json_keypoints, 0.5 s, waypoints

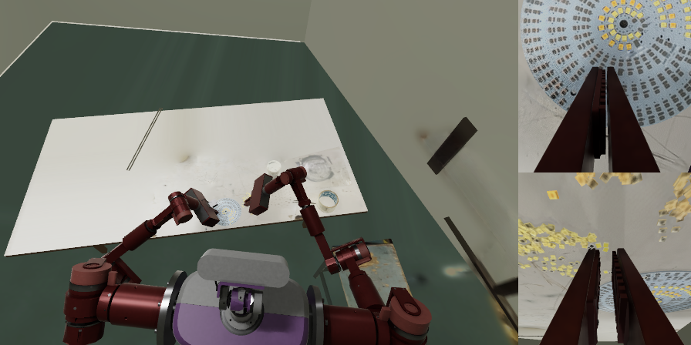R 515 53 16, 4 51 -86, -100 6 -1, 7. L 450 189 18, 28 -33 -90, -77 -64 0, 0. Camera -92 -26 1171, 56 3 -83, 10 -99 3
{"right": {"points": [510.4, -8.4, 118.9, 528.0, 52.2, 15.9, 501.4, 53.7, 15.7]}, "left": {"points": [416.7, 228.9, 125.8, 442.5, 182.6, 17.7, 457.8, 195.4, 17.7]}}

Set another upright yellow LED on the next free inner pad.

{"right": {"points": [512.2, -12.0, 119.2, 527.9, 48.3, 15.8, 502.2, 49.5, 15.8]}, "left": {"points": [415.7, 229.3, 125.3, 442.1, 182.5, 17.6, 457.5, 195.3, 17.6]}}
